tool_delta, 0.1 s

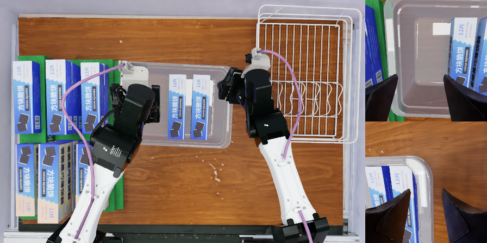R 138 867 100, -26 75 61, 93 36 -5, 47. L -117 780 40, -1 83 56, 100 4 -4, 67. Camera 971, 0 100 -2, 100 0 0

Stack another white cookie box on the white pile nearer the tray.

R500500500500500500501 L484543530502498498501
